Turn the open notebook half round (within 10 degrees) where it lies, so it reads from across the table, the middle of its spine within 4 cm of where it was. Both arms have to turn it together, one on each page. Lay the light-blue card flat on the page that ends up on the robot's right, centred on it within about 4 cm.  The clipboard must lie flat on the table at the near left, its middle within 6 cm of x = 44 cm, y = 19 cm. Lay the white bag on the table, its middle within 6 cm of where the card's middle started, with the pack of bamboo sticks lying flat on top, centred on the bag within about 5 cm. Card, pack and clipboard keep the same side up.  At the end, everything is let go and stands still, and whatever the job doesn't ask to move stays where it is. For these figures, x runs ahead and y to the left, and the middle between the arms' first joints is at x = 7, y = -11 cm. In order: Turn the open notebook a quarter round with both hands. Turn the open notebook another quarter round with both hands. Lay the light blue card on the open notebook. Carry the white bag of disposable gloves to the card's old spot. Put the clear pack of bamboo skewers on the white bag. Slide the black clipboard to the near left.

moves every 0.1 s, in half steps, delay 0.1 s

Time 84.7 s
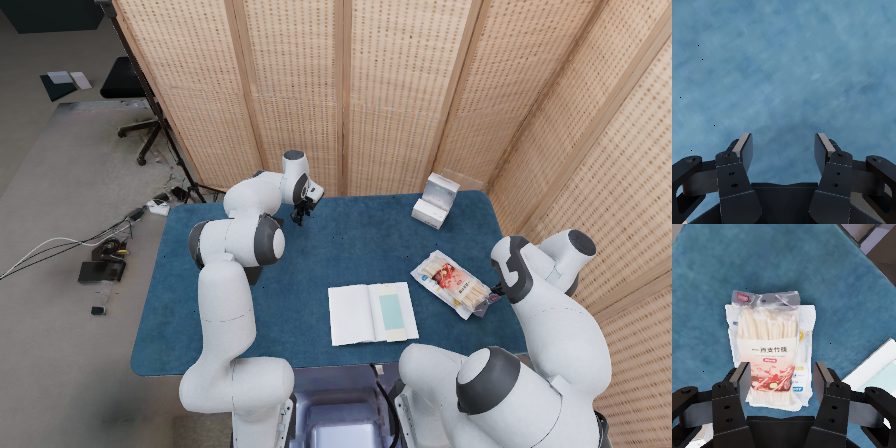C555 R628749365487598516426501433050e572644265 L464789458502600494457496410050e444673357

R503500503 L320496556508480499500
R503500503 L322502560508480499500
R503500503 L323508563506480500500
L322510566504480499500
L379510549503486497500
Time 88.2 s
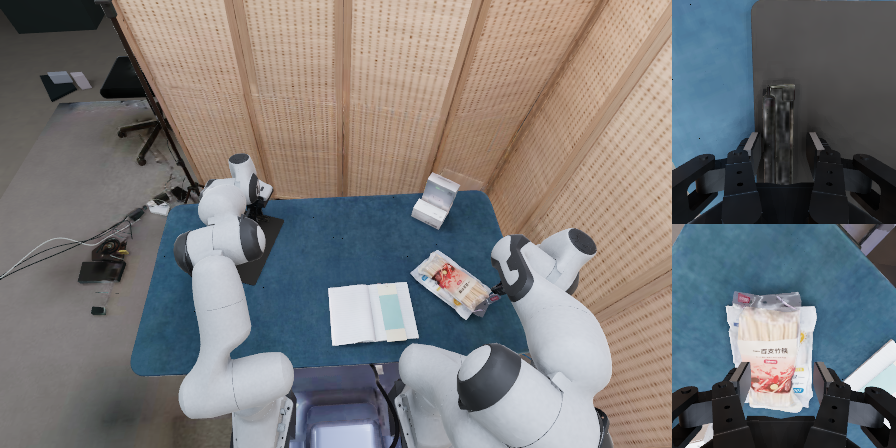C555 R628749365487598515426500433050e572643266 L421803470501600498472499404028e431688364

L497508499503500503473
L497508499503500501476
L497508499503500501476
L497508499503500501476
L497502499
L497496497
L499486496
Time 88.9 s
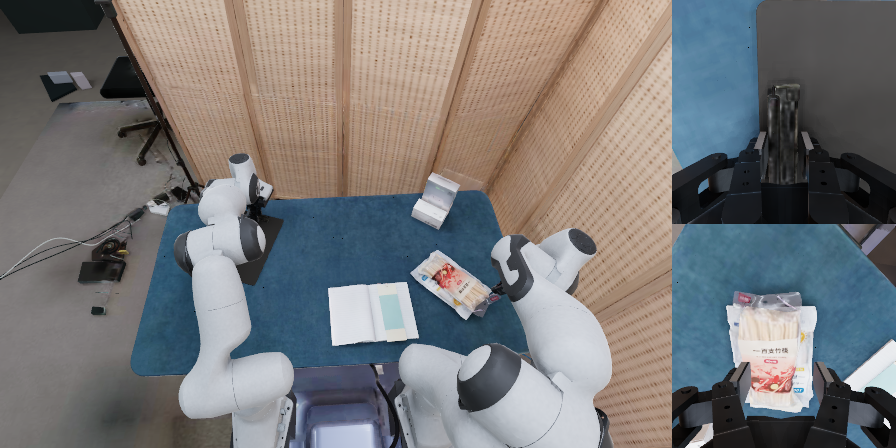C555 R628749365487598515426501433050e572643266 L421803470501600499472499404024e431688364

L499476496
L499476496
L499476496
L499476496
L499476496
L499478496
L499480496
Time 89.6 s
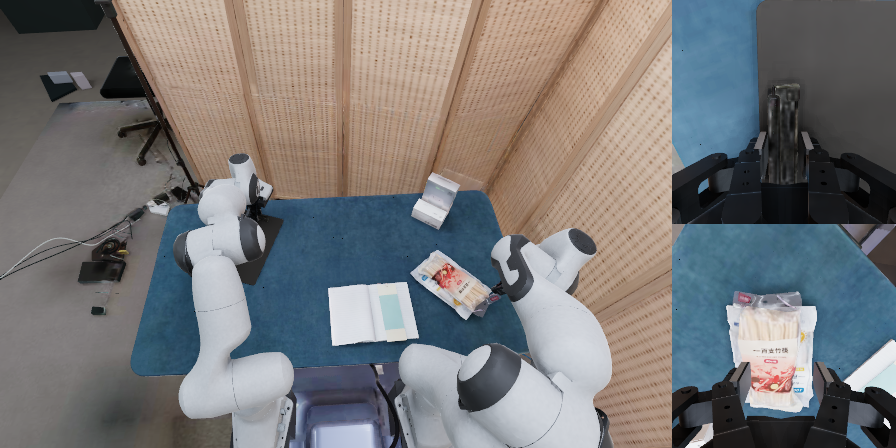C555 R628749365487598515426501433050e572643266 L420802470501600500472500404024e431687364

L500484494
L500492494
L500498494
L501502496
hold
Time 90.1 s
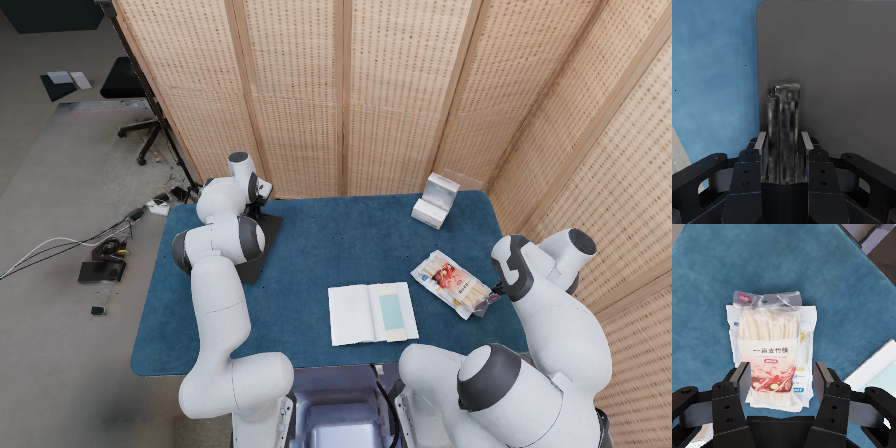C555 R628749365487598515426500433050e572643265 L420800470501600500472501404024e432685363

hold
hold
hold
hold
hold
L501498504
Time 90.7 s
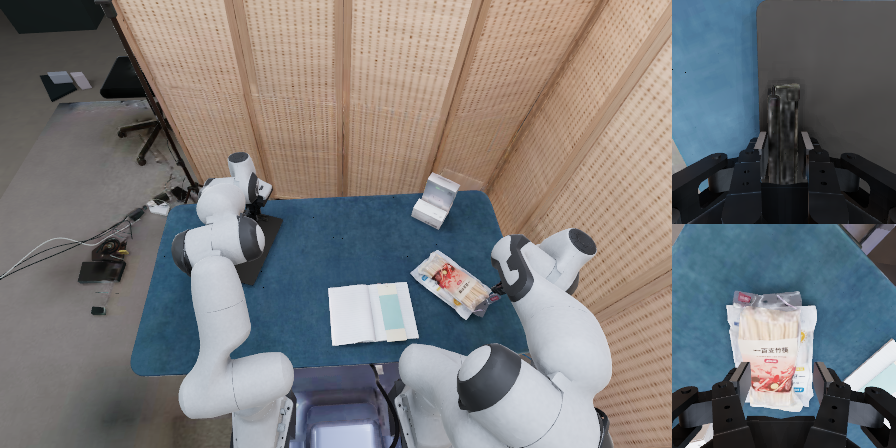C555 R628749365487598515426501433050e572643265 L420800469500600499472500404024e432684362

L507494483
L514488461
L526488422
L535488389
L542490366
L545490350
L544490342
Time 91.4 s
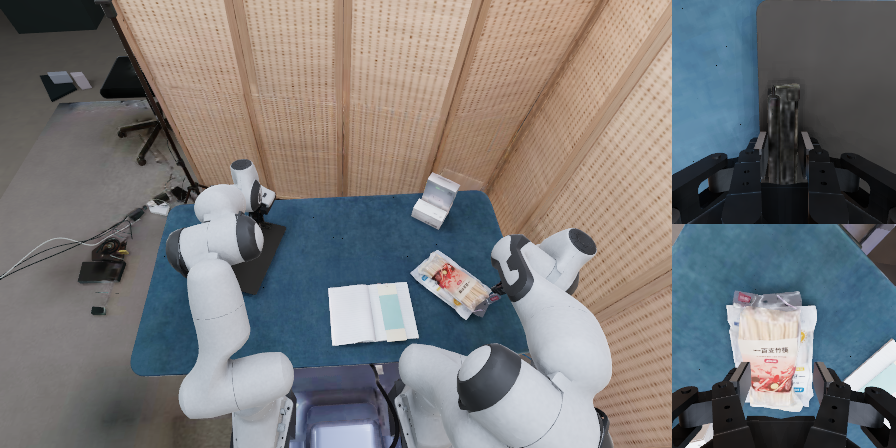C555 R628749365487598515426501433050e572643265 L426800454501600498472498404024e433674356

L543488338
L541486339
L540486341505498503490
L538486344507498502490
L538486348507498502490
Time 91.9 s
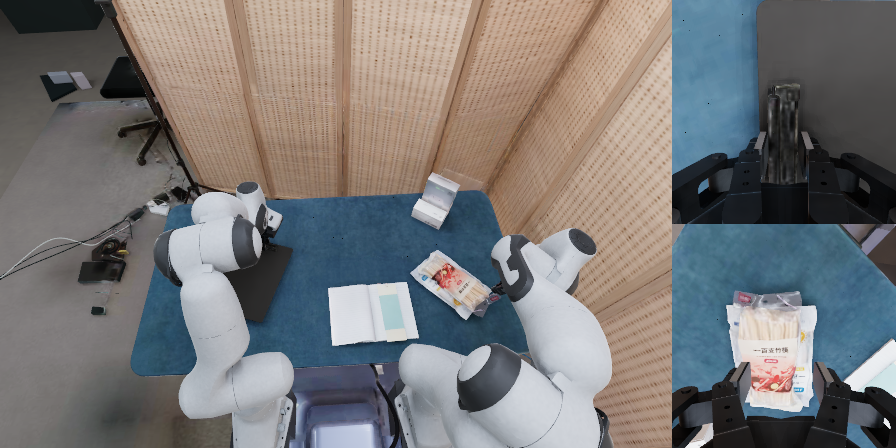C555 R628749366487598515426501433050e572643265 L435800428501600497471497404024e436660345

L528504383507498502490
L517520418507498502490
L508518460507498502521
L501512485506498500521
L498504501506496500521
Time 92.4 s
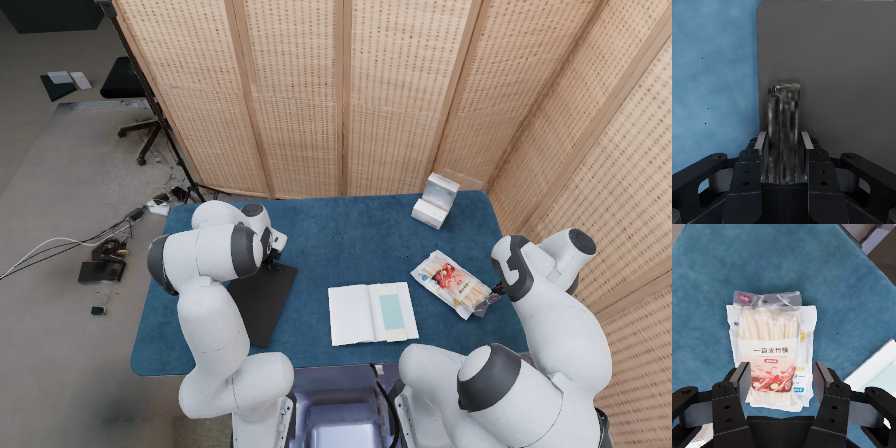C555 R628749365487598515426501433050e572643265 L439803412501600496471497404032e438654338

L496500506507496502514
L496500506507496502500
L496500506507498502500
L497500503
L496500499
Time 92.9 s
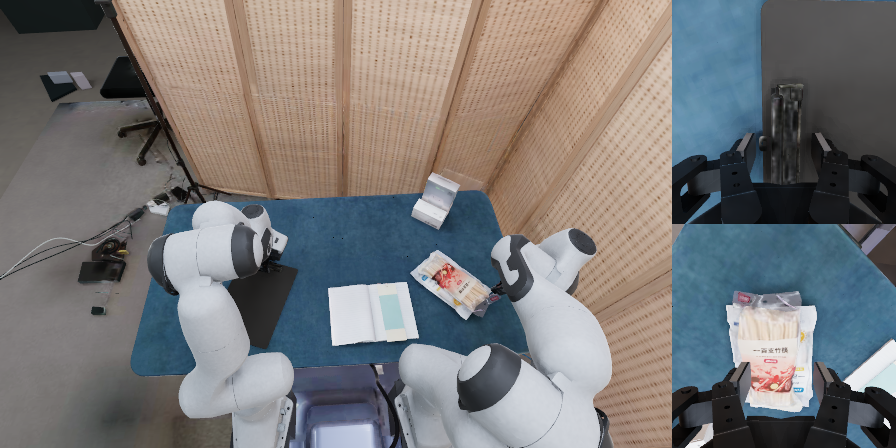C555 R628749365487598515426500433050e572643265 L439803413500600499472499404045e439654338

hold
hold
hold
hold
hold
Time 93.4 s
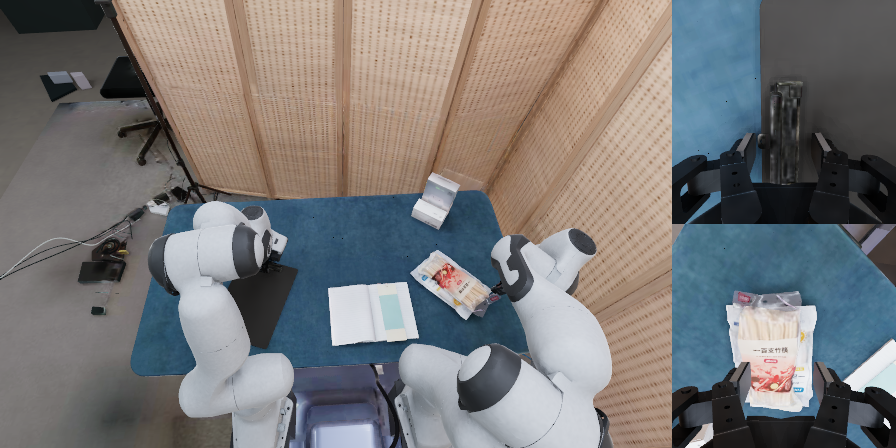C555 R628749365487598515426501433050e572643265 L439802412500600500472500404045e439653336

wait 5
L500486500
L500472500
L500428500
L501388497
L502350493
L505328490
L508340487
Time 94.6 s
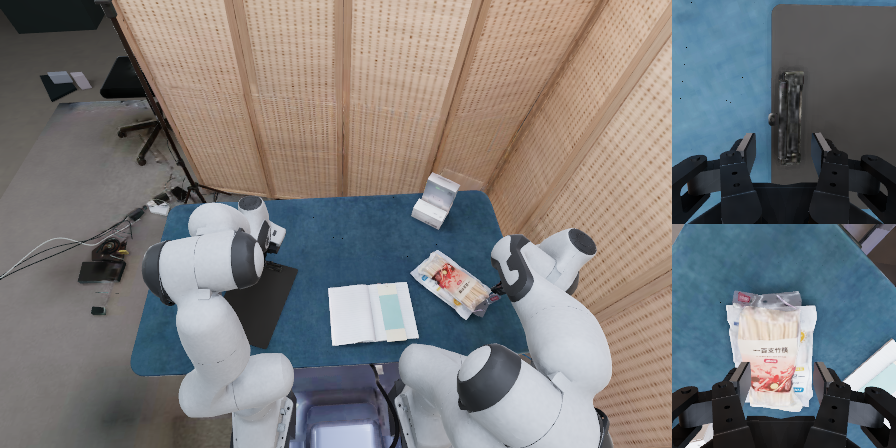C555 R628749365487598515426501433050e572643265 L438785414498600501473500404045e441647327

L508360485498502494500
L508414485497504492500
L508458487496504493500
L511490490495504491500
L512506492495504491500
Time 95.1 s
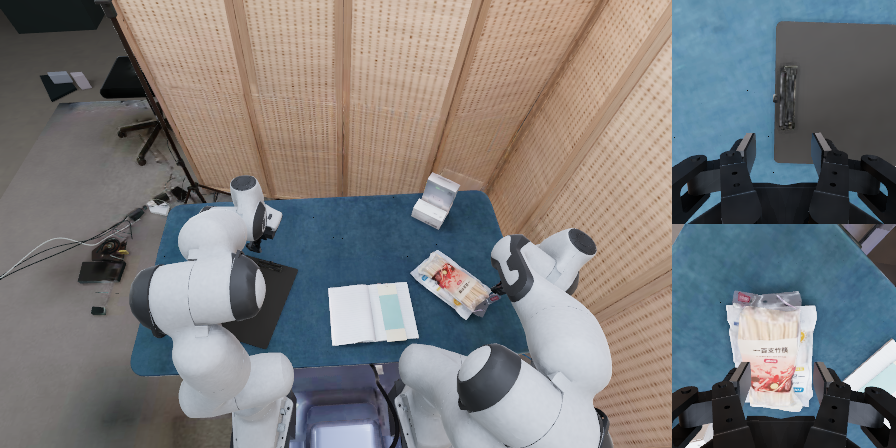C555 R628749365487598515426501433050e572643265 L437767413497600502474501403045e444641312

L512506492495504491500
L511504494496504493500
L508504497496504495500
L506502500
L503500503
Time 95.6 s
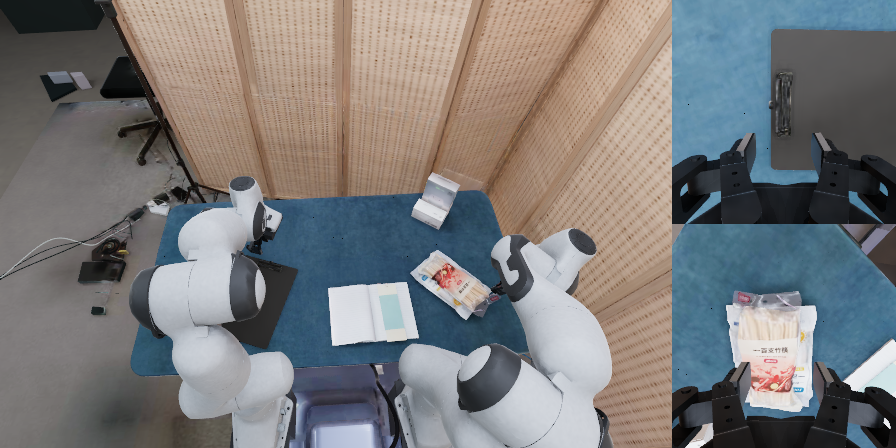C555 R628749365487598515426501433050e572643265 L438768412500600500472500404045e444641312

L501500504
L500500506
L500500506
L500500506
L500500506
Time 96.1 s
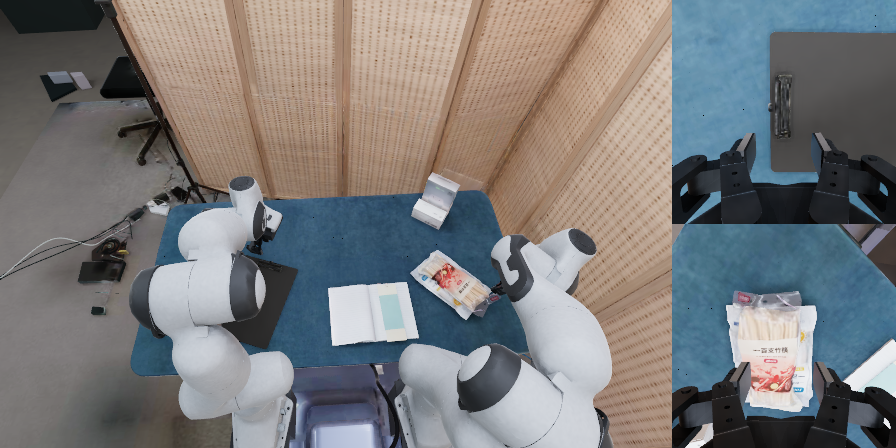C555 R628749365487598515426501433050e572643265 L439768412500600500472500404045e444641312

L499502504
hold
hold
hold
hold
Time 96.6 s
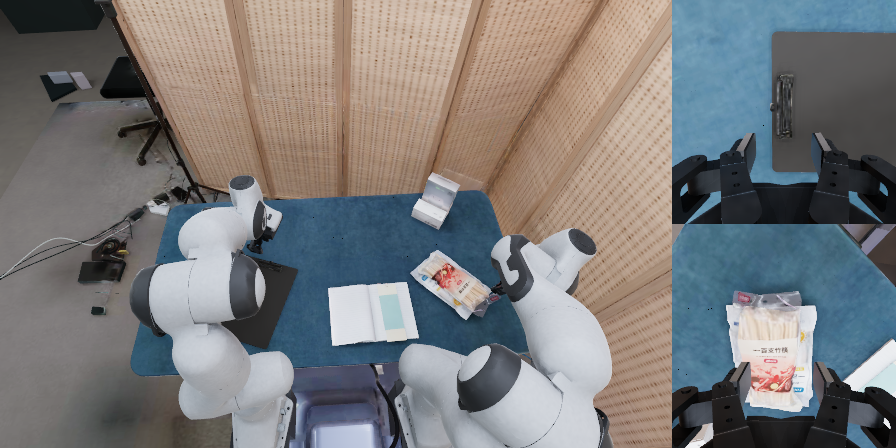C555 R628749365487598515426501433050e572643265 L439768413500600500472500404045e444642313

hold
hold
hold
hold
hold
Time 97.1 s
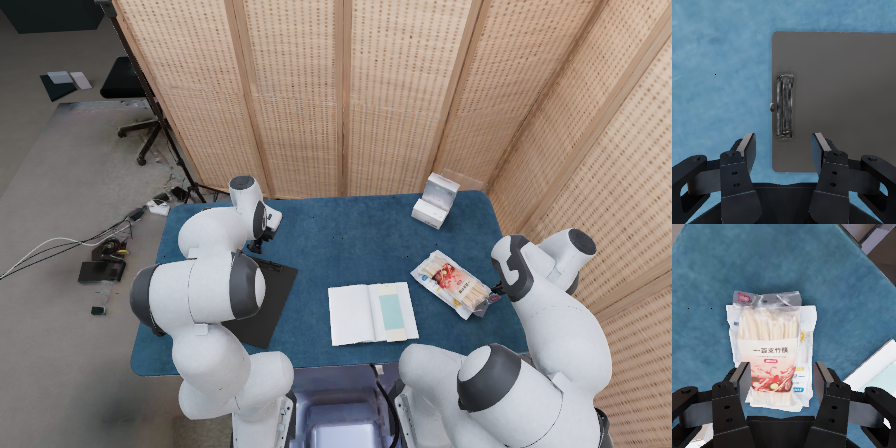C555 R628749365487598515426501433050e572643265 L439768413500600500472500404045e444642313

hold
hold
hold
hold
hold
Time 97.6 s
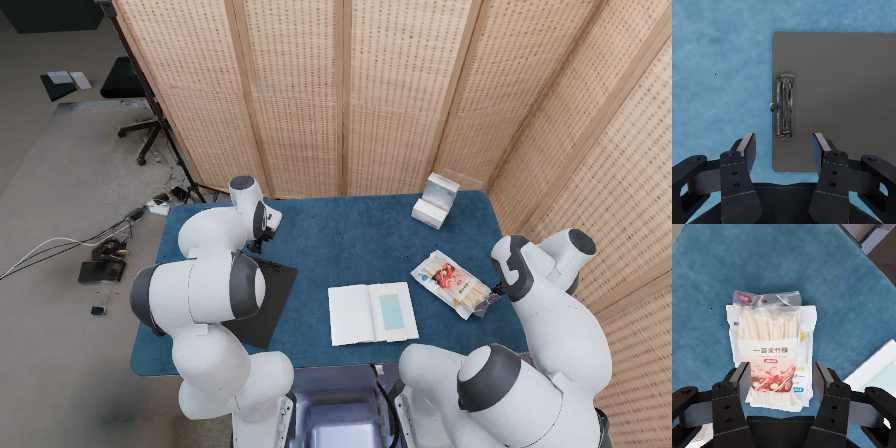C555 R628749365487598515426501433050e572643265 L439768413500600500472500404045e444642313

hold
hold
hold
hold
hold
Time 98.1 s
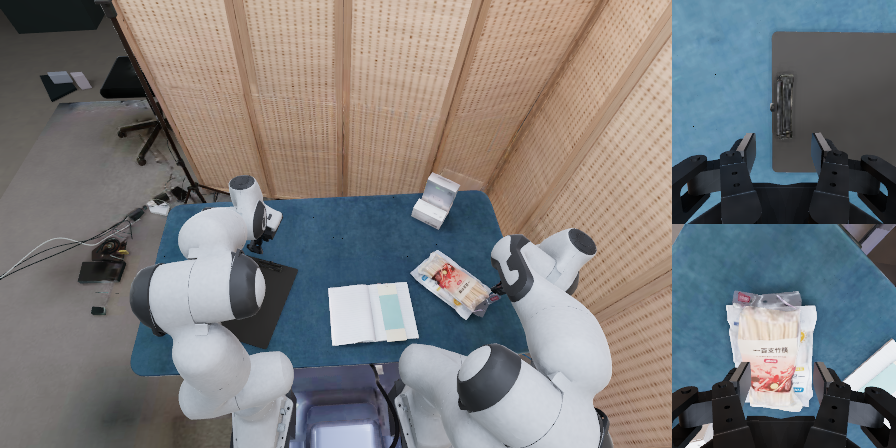C555 R628749365487598515426501433050e572643265 L439768413500600500472500404045e444642313

done
